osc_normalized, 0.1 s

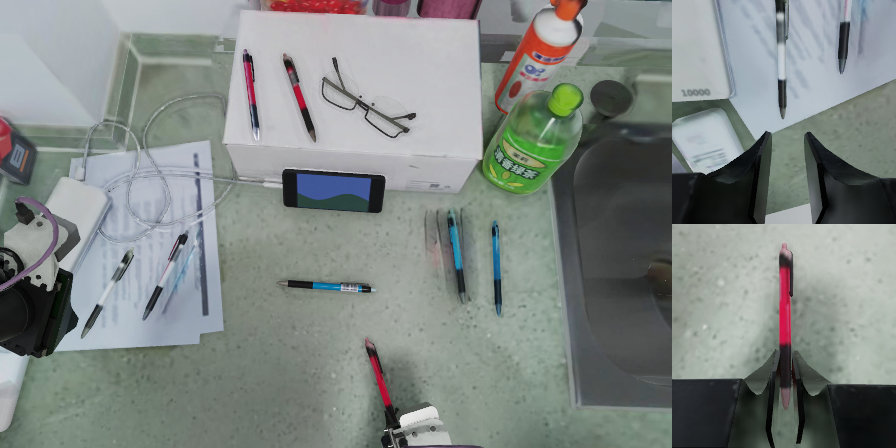R 198 -93 19, 82 32 -47, 36 -93 -1, 9. L 289 338 102, 43 -15 -89, -34 -94 0, 27. Camera 220 -15 760, 31 2 -95, 8 -100 0

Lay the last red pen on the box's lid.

[0.013, 0.018, 0.072, 0.024, -0.011, 0.000, 1.00, -0.002, -0.003, 0.002, 0.000, 0.000, 0.000, 0.37]
